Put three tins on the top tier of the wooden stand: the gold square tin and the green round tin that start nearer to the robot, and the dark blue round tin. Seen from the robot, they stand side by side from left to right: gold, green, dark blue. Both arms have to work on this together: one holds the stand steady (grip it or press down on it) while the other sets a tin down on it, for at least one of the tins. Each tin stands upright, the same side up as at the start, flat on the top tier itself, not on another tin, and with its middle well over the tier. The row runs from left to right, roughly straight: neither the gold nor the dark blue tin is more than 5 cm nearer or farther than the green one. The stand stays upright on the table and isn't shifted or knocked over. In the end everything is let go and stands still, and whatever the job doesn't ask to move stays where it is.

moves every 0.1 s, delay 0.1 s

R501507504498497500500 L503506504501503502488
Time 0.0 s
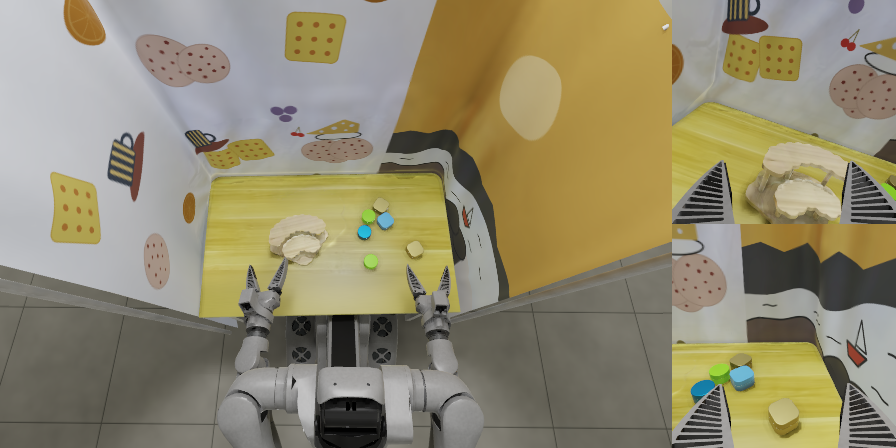C569 R579796324505539592600497496119e553753165 L445793327500537593594469512119e458750164

R503514509496494500500 L505511507502506504488
R503522516494491501492 L508517512503510507470e459514506
R503527520494489501492 L511520516504512509477e450517510
R502519517496491501500 L510515513503509506491
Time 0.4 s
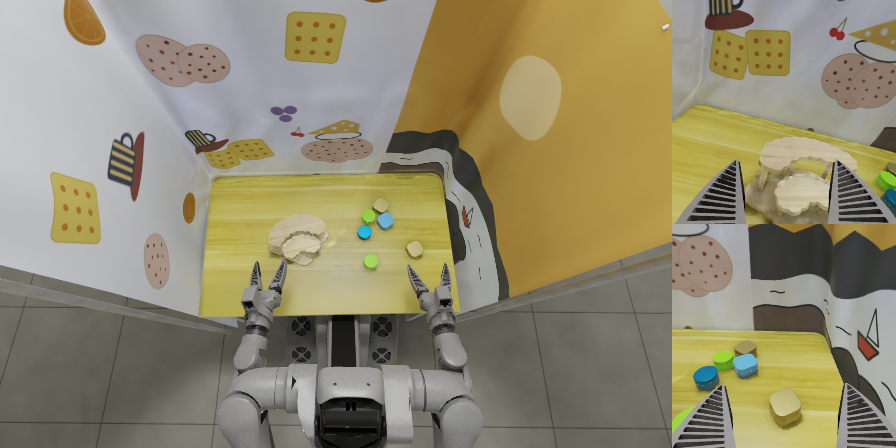C569 R581804328496545589600498506112e559762171 L447799329507535593597475503086e451753165

R502519518495492500494e534530528 L509515514504509506472
R502525520494490499494 L510520517505511507470
R502523519495490499500 L509518516504509507486
R503523519495491499495 L509518517504509507463
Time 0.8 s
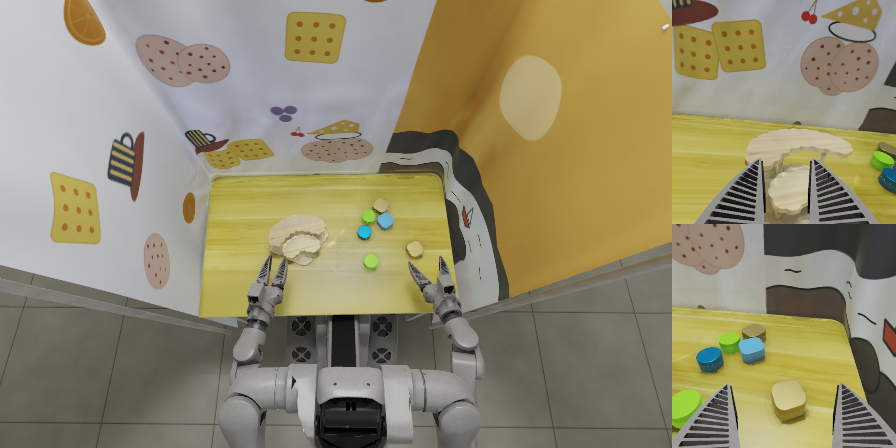C569 R582815335484553583598498520104e575775184 L451808335517532593598485487050e439761172

R503526521494490499495 L512522519505510506461
R503525521495490499500 L510522520505510506479
R503523521496492499495 L510521521505508506495
R500521519496494499495 L509519520504506505493
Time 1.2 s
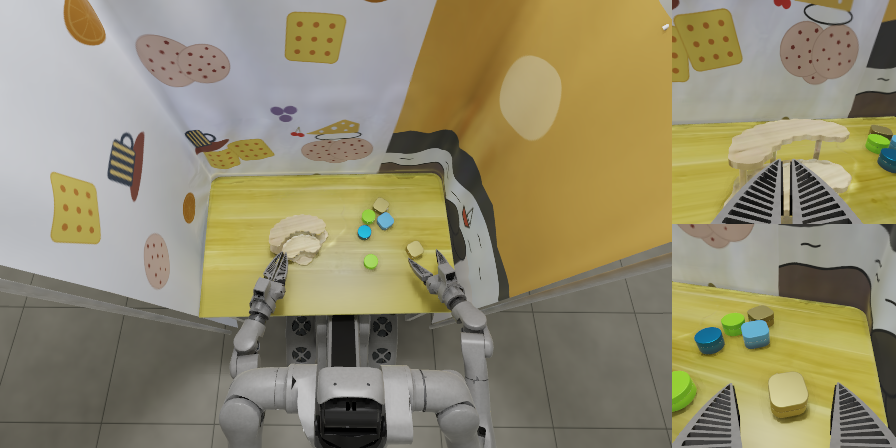C569 R583826342475559576595499532097e587780196 L455817342526528592596495474000e433768180

R498517516497494499500 L509516518503505503500
R500513513498495499500 L507512515503505503500
R501508509499497499500 L504507510502503502500
R500506507 L503505508
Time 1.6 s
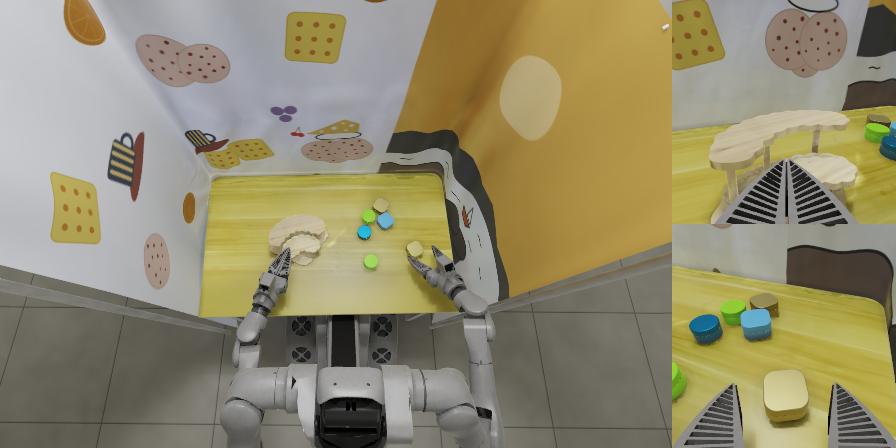C569 R583831347471562573593500538094e593782204 L458823347530527591595499469000e430773187

R499507507499498500500 L504506508
R499507507 L503506508501501501500
R499505506499498499500 L502504507
R499504505 L502503505
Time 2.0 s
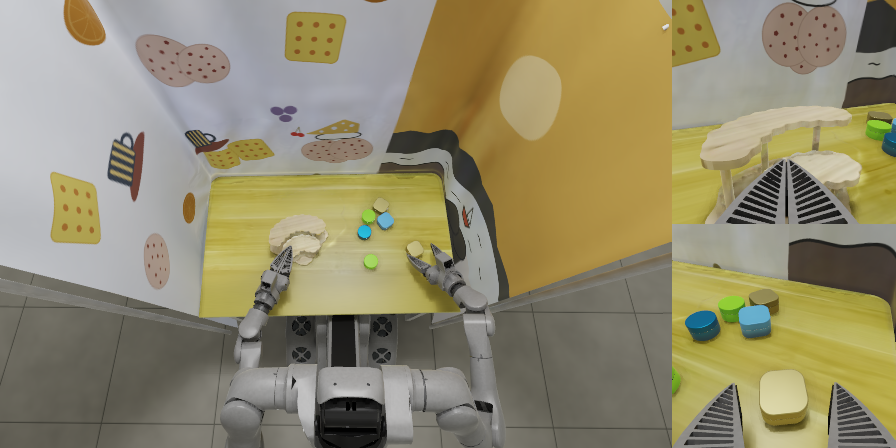C569 R583834349469563571592500540094e594783207 L459826350531527591595499468000e430775190

R500504504 L502502505
R500505503 L501502505
R500504504 L501503505501501500500
R500503504500499499500 L501503504
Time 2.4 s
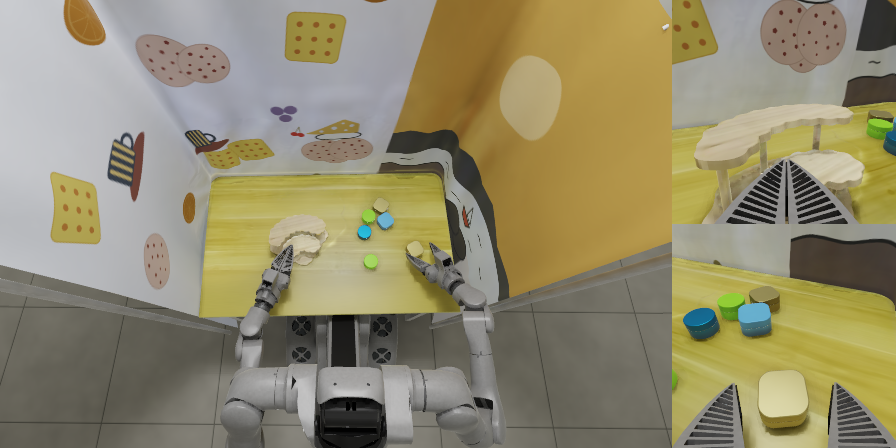C569 R582836350469564570591500540094e595783209 L460827351531527591595500467000e430777191

R500502503 L502500503
L502498502
L501499501
hold
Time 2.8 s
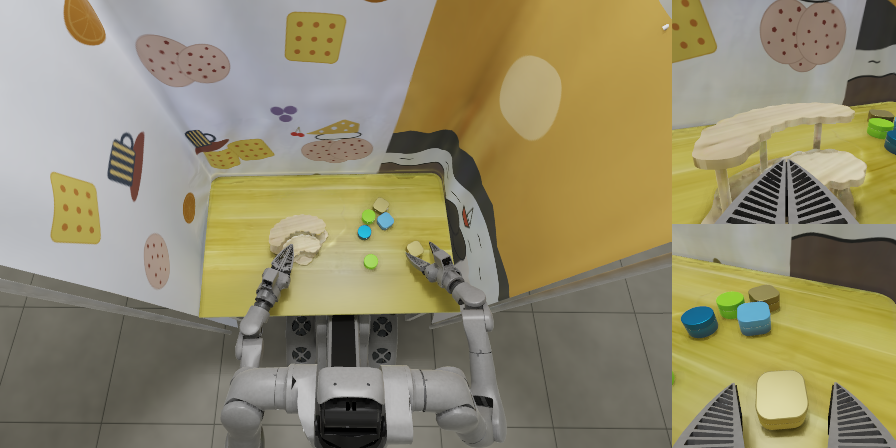C569 R582836351469564570591500541094e595783210 L460828352532526591594500467000e430777192

hold
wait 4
L500502499
L500504498
L500505498
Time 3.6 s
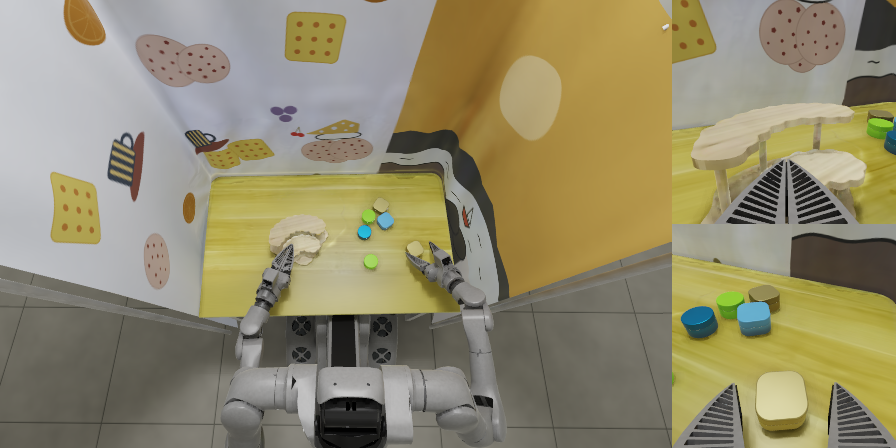C569 R582836351469564570591499541094e595783210 L460828352532526591594500467000e429777193

L499505498
L499506498
L499504499
L500504499
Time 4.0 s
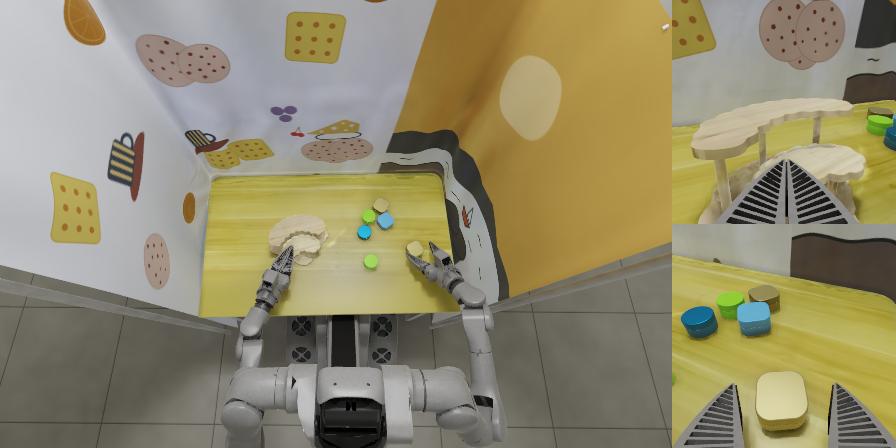C569 R582836351469564570591499541094e595783210 L460830351532526591594500467000e430777193

L499505498
L500500500
hold
hold
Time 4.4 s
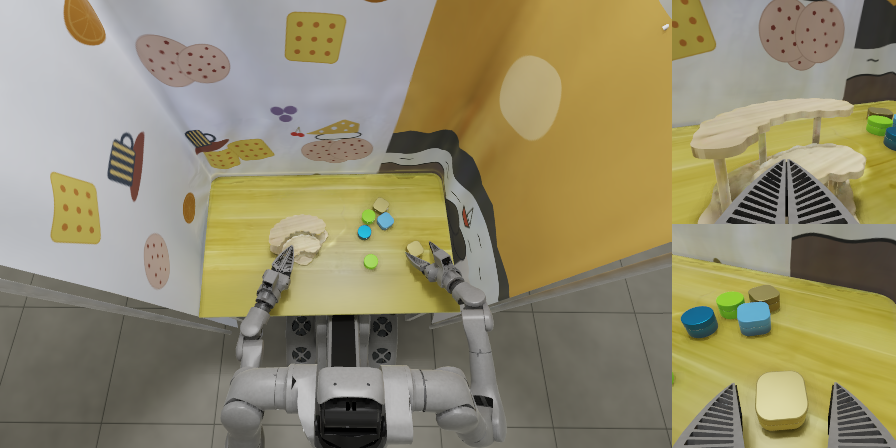C569 R582836351469564570591499541094e595783210 L460830351532525591594500467000e430777193

L499502499
L499502499
hold
hold
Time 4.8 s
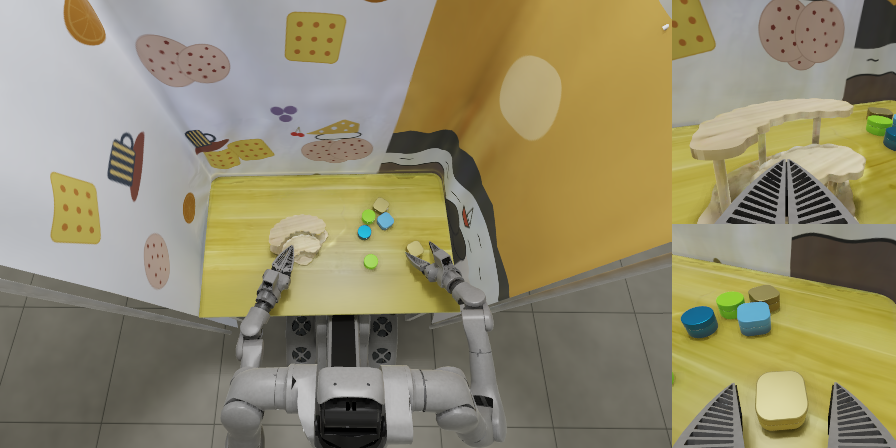C569 R582836351469564570591499541094e595784210 L460830351532526591594500467000e430777193

hold
R498505502 L499502499
R496511504 L499502499
R497515506 L499502499
R498518506 L499502499
R499515505 L499502499
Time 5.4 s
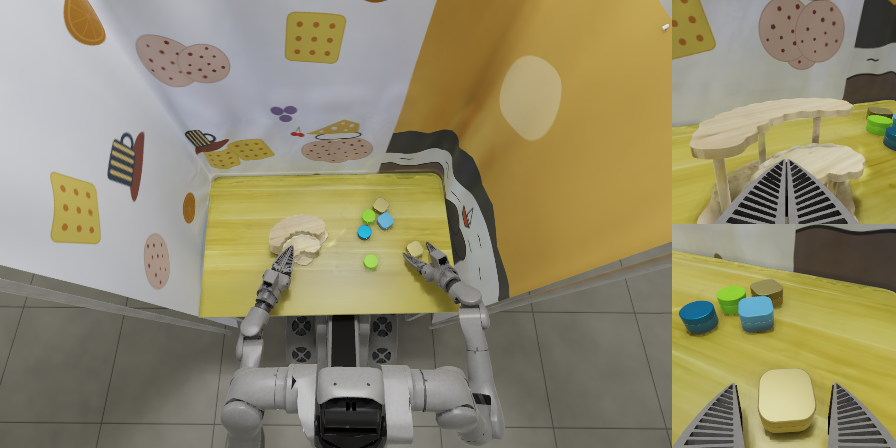C569 R580842352468564570591500542094e594784211 L460830351532526591594500467000e430777193

R501511503 L499502499
R502505502500500500493 L499502499
R502501501500500500493 L499502499
R501499501500500500486
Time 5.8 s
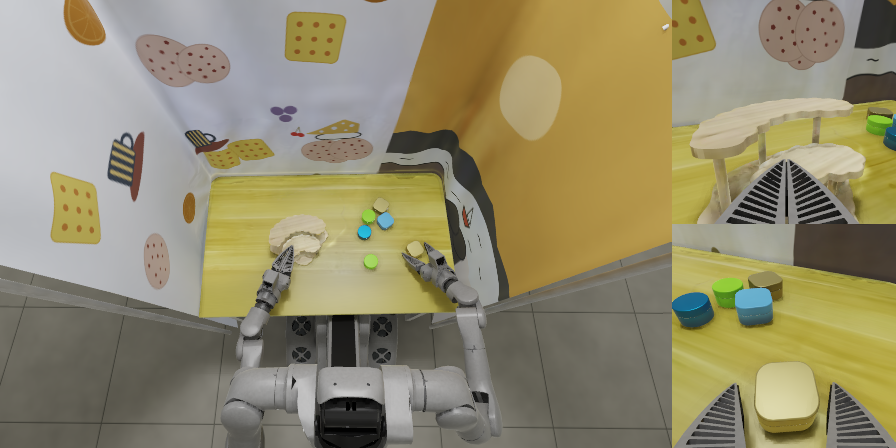C569 R580845353468564570591500542087e593785212 L460830351532525591594500467000e430777193

R500499501500500501486
R500500500500500501486
R501499500500501500486
R500499500500501500486
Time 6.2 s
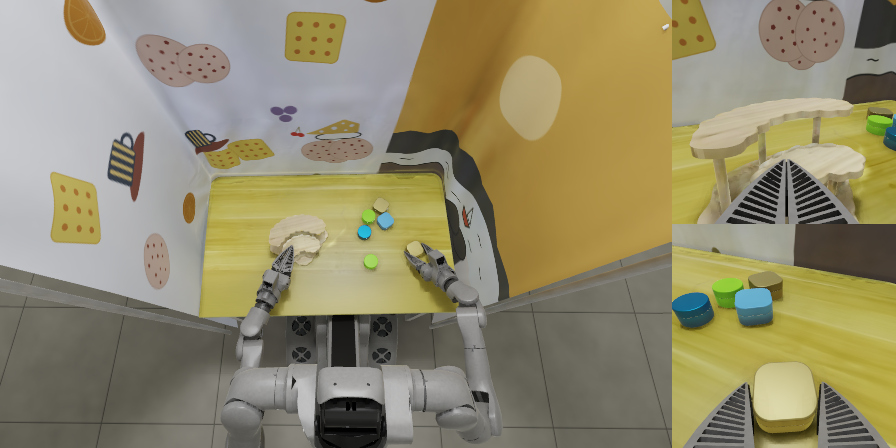C569 R580845353468564570591500542069e593785212 L460830351532525591594500467000e430777193

R500500500500500500486
R501501499500500500493
R500500499500500500493
R496488500500500500493
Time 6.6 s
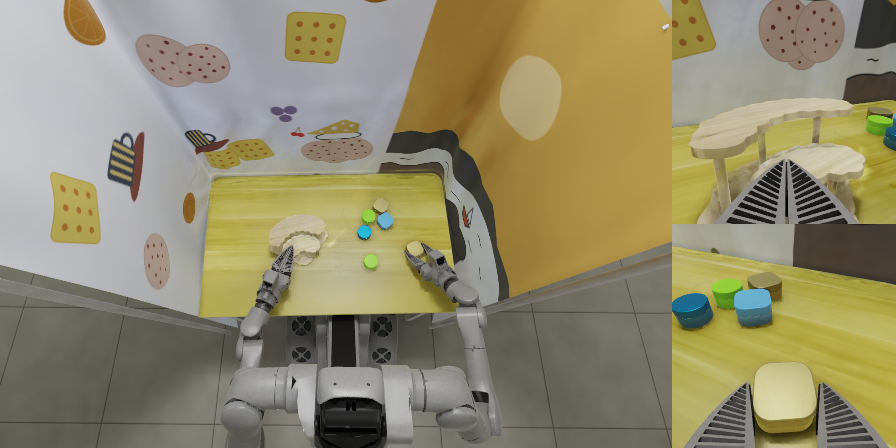C569 R580845353468564570591499542068e594785212 L460830351532525591594500467000e430777193

R492475501
R485470502500497500490
R481469503500496500490
R479467504501496500490
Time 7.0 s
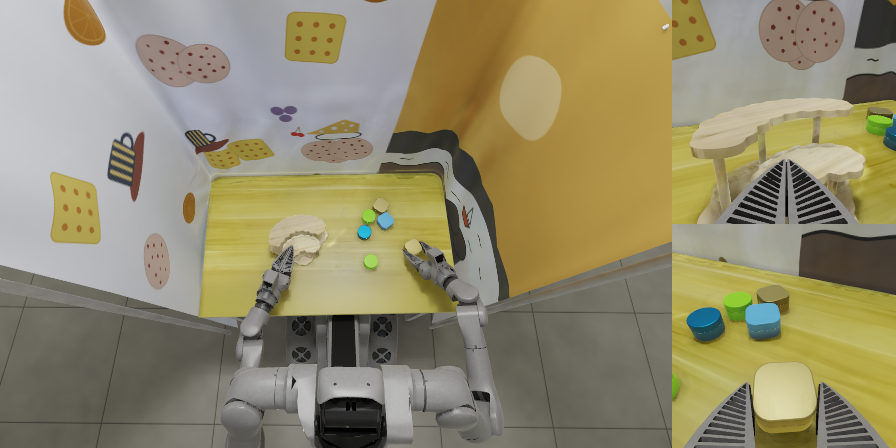C569 R576837353467565569590500544068e595785213 L460830351532525591594500467000e430777193

R485477503501497500490
R482481503500496500490
R475479503500495500490
R468475504501493500490
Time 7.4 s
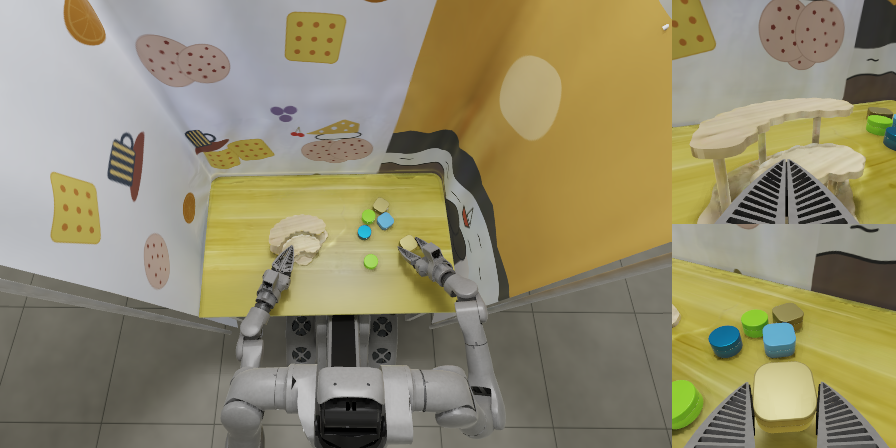C569 R568826354463564567587500549068e597785218 L460830351532525591594500467000e430777193

R477482503501495500490
R476484503500495500490
R469484502500494500490
R466480504501493500490
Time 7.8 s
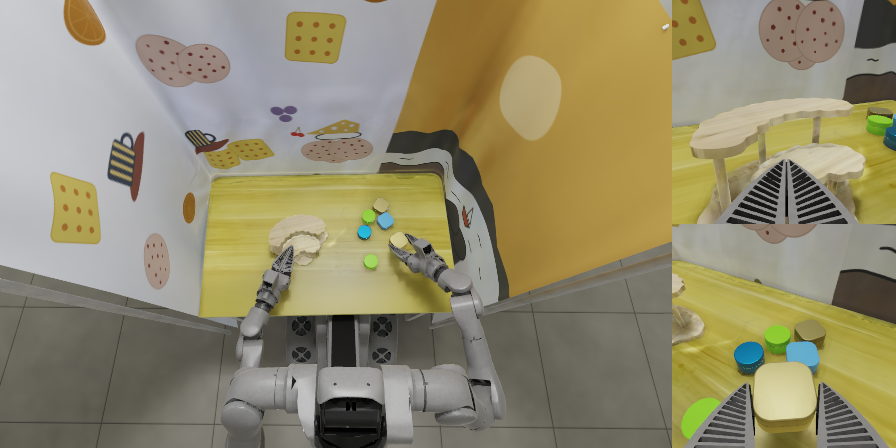C569 R557820355458564564583500555068e598785224 L460830351532525591594500467000e430777193

R476485503501495500490
R476487504501496500490
R468488503500495500490
R465485505500495500490e500501527
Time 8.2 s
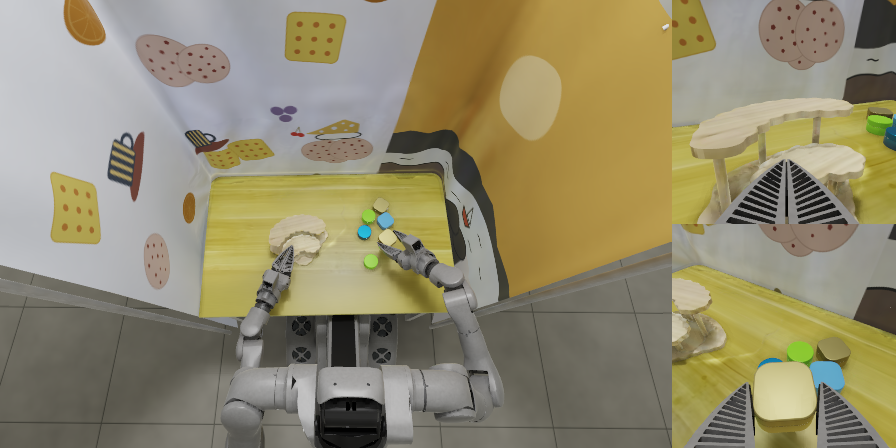C569 R545816355453564560579501561068e598786231 L460830351532525591594500467000e430777193

R477487505501497500490e502499520
R478490505501497499490
R469492503501497499490
R464488505501497500490
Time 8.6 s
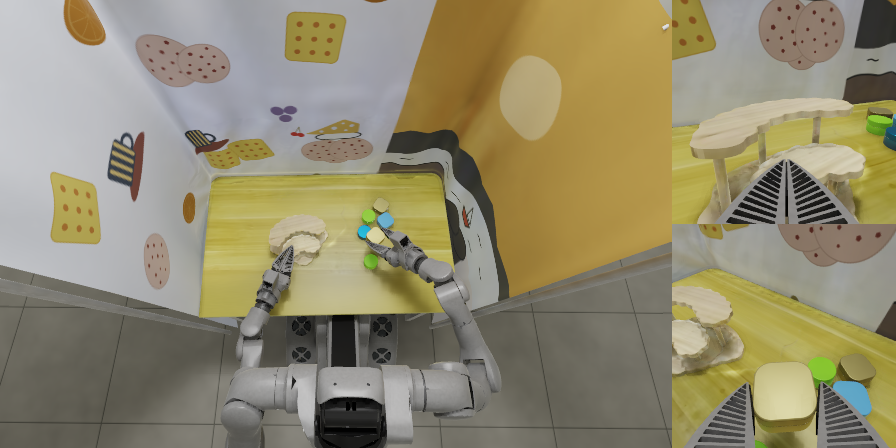C569 R534813356450565558576500565068e596787239 L460830351532525591594500467000e430777193

R476490505
R476491506501498500490
R468494504501497499490e503495524
R465494505
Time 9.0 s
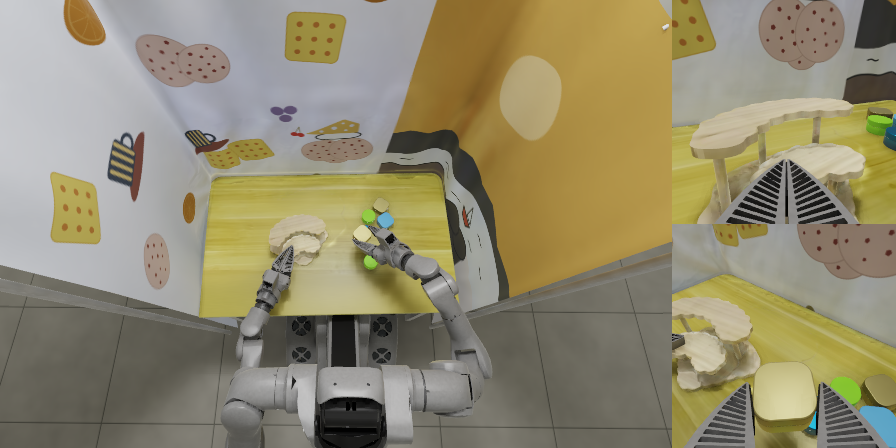C569 R520810357447564556573501568068e593787247 L460830351532525591594500467000e430777193

R482495507501499499490
R481495507
R470497505501498500490
R464496504
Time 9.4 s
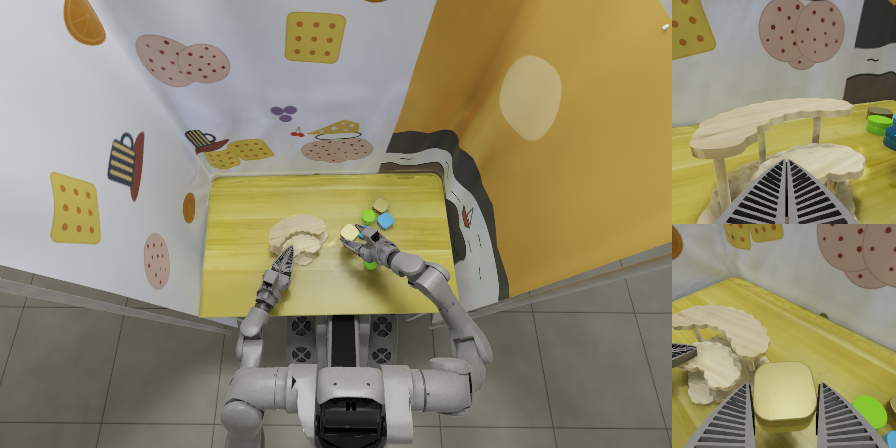C569 R511809358447564555572500569068e593786254 L460830351532525591594500467000e430777193

R476496504e496495520
R476496505500499499490e492496520
R472497508
R463497505
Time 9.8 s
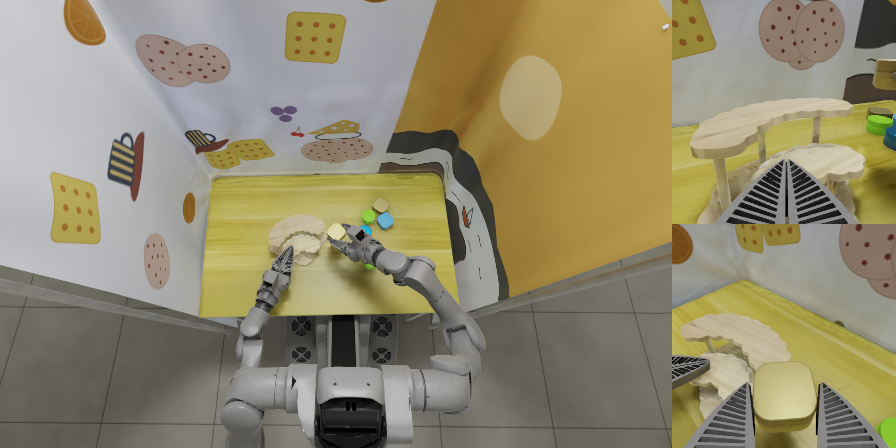C569 R499809359446564554571500570068e588786261 L460830351532525591594500467000e430777193

R474497503501499500490
R474497503
R469499505500499500490
R463499505e483495517
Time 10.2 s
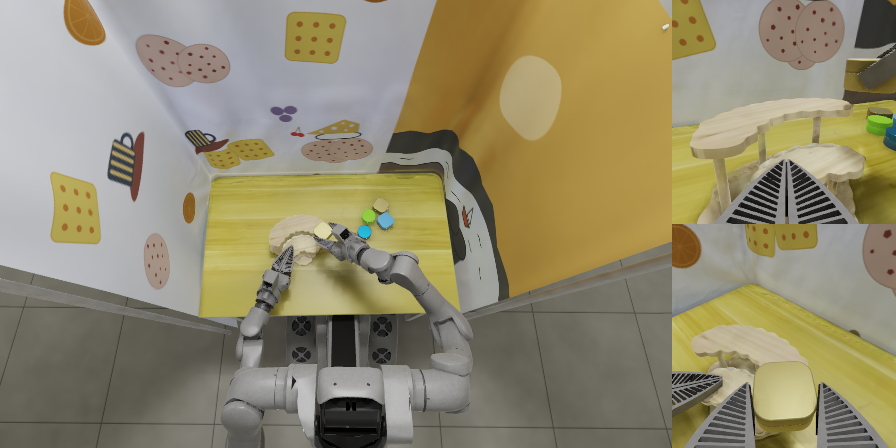C569 R485809359445565553570500572068e580786267 L460830351532525591594500467000e430777193

R475498505e495494515
R476497507502500501490
R469499507
R464500507501499500490
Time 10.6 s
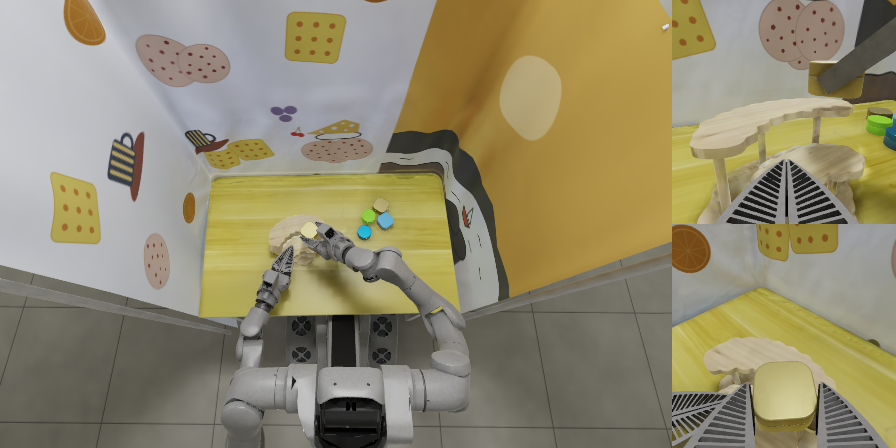C569 R473810360444564553569500572068e575784272 L460830351532525591594500467000e430777193

R475498506e490492516
R475499507e494490518
R474501510
R473500509
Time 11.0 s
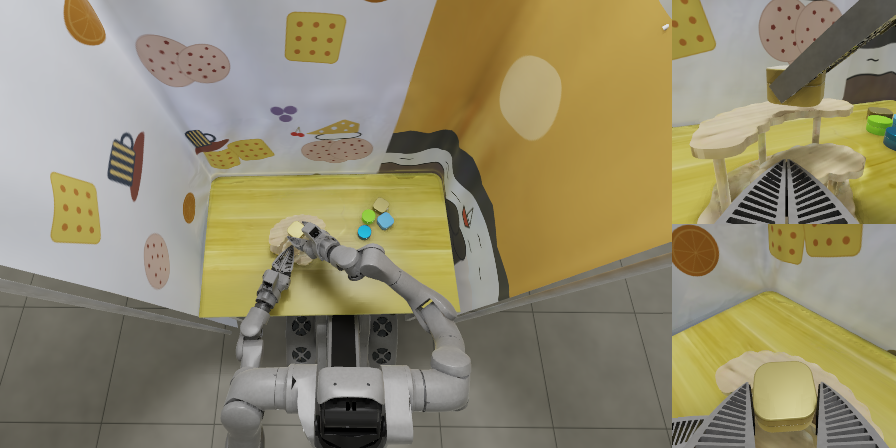C569 R462811361444564552568500573068e569782277 L460830351532525591594500467000e430777193

R478500507501500500490
R487499505e500491513
R489501505e504491514
R493502510
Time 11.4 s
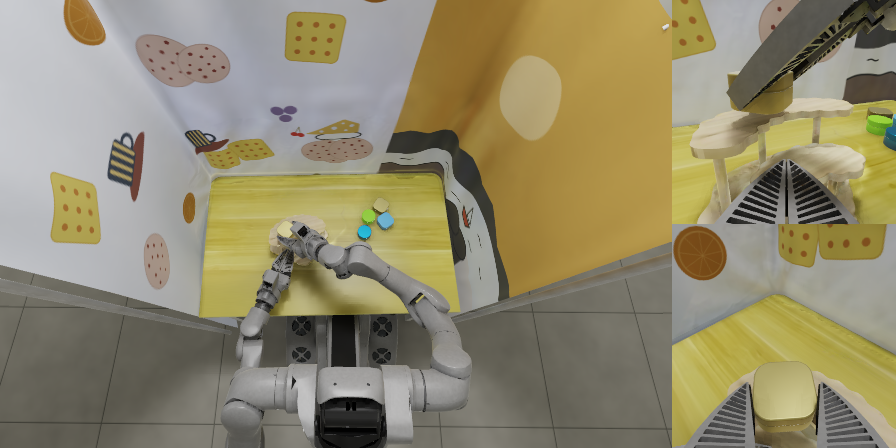C569 R454811362443564552568500573068e566780280 L460830351532525591594500467000e430777193

R493503508
R493502505
R494501504
R494501504e502494508
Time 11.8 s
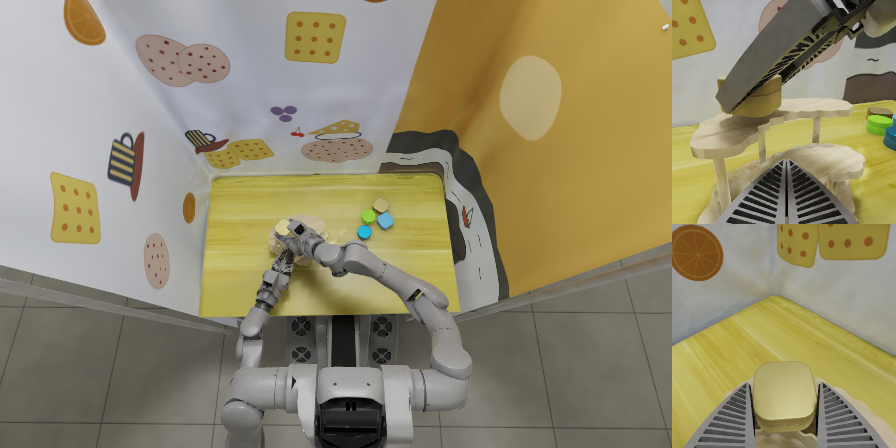C569 R452813364444564552568500573068e565778283 L460830351532525591594500467000e430777193

R494502504e502494508
R497501507
R497502505501500500490
R497501503
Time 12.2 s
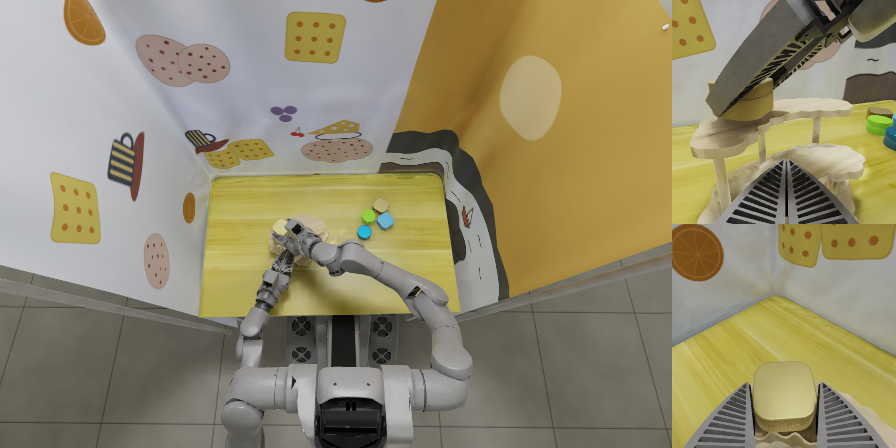C569 R450814365443564552568501573068e565777284 L460830351532525591594500467000e430777193

R499500503
R500499502
R500499502
hold
hold
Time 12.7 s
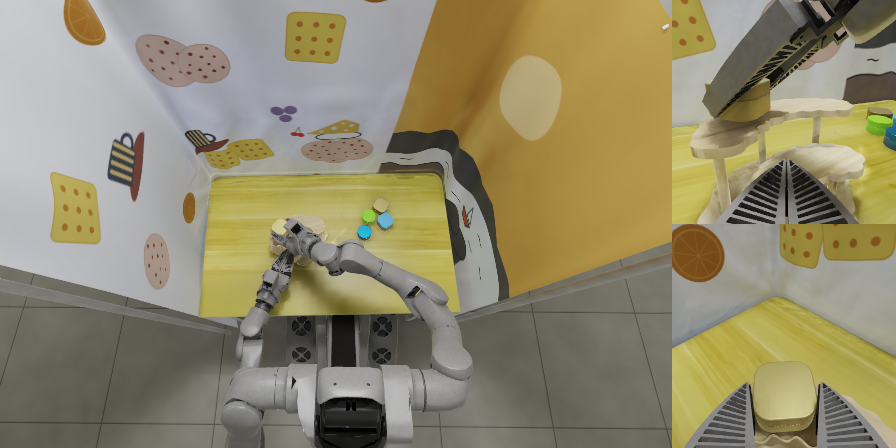C569 R449814365443564552568500573068e565777284 L460830351532525591594500467000e430777193

hold
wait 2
R500503500
R500505500
R501506500
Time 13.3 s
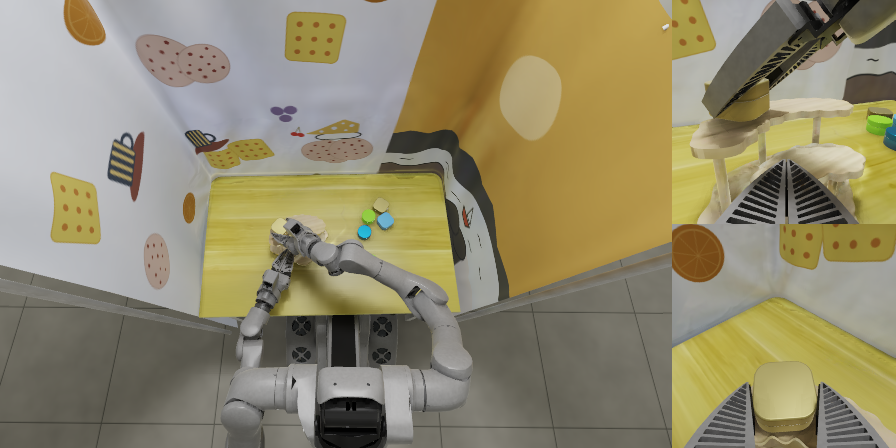C569 R449814365443563553568500573068e565777284 L460830351532525591594500467000e430777193

R502505499
R502504498
R501504498
R500502498499499500514
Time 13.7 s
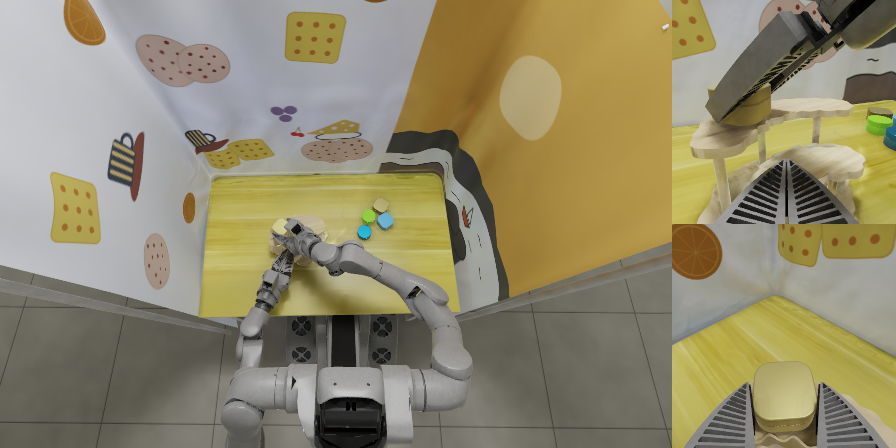C569 R450815366444563553568500573068e566777284 L460830351532525591594500467000e430777193

R500502498499499500514
R501502500500500499511
R501501499
hold
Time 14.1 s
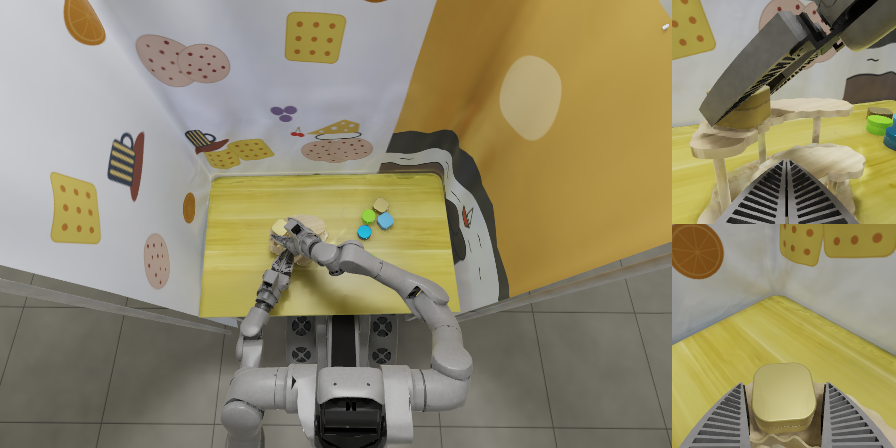C569 R450816366444564552568499574079e566777284 L460830351532525591594500467000e430777193

hold
hold
R507492494
R514484490
R524484489
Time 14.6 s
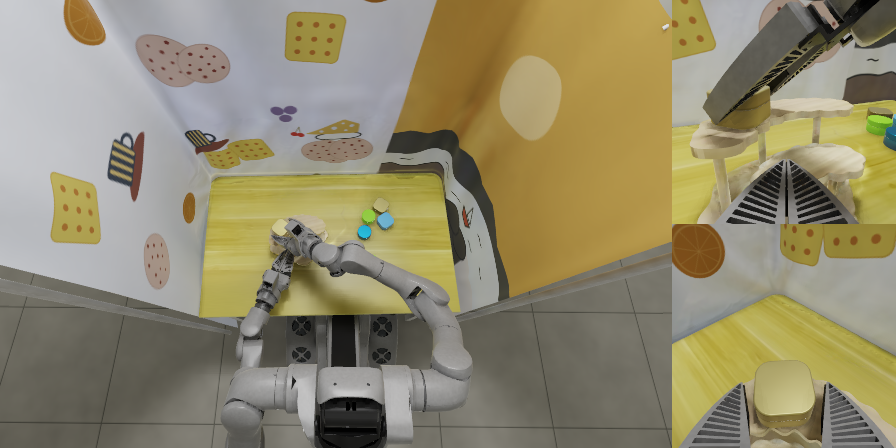C569 R451813364444564552568499574079e567777284 L460830351532525591594500467000e430777193

R531488487
R534490487
R535495488e536498495
R537499489e541496494
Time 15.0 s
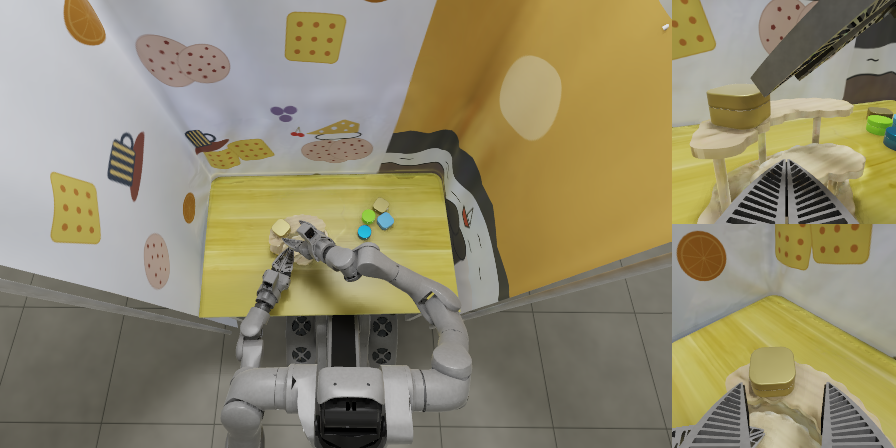C569 R464808358443564551567500574079e577778281 L460830351532525591594500467000e430777193

R539498494500500500500
R525498497
R524502494
R529502492
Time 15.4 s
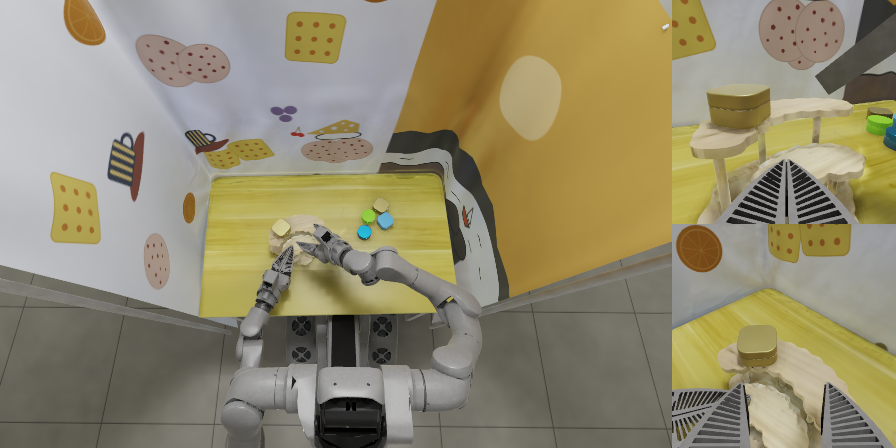C569 R475807356443564552567499574079e589776278 L460830351532525591594500467000e430777193

R536504491
R524504494e529491489
R524505495e529490488
R529504493500499500500
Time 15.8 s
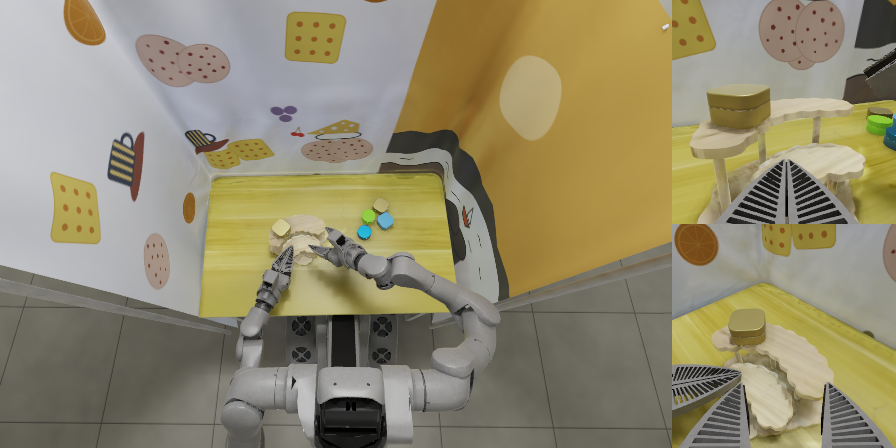C569 R487809352443564551567500575079e602773272 L460830351532525591594500467000e430777193

R537505493
R525505496
R525507495500500500505
R530507494501499501505
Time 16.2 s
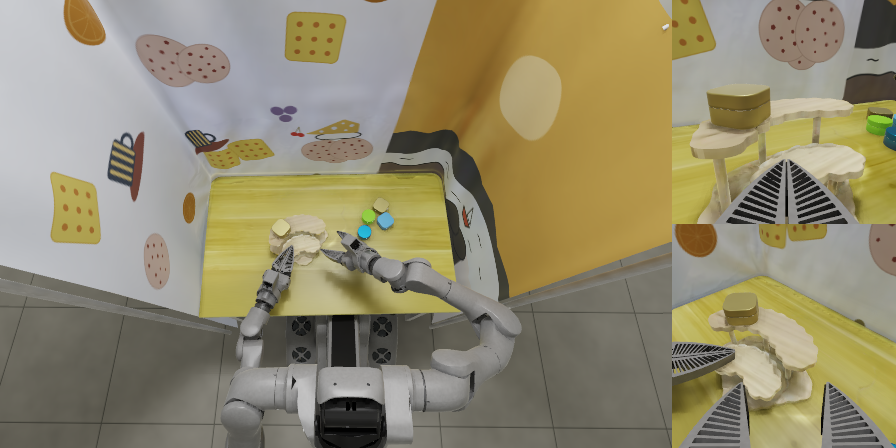C569 R498810350442564550566501575081e614768265 L460830351532525591594500467000e430777193

R537511492e531481468
R524509493e517490479
R522512490
R528510491
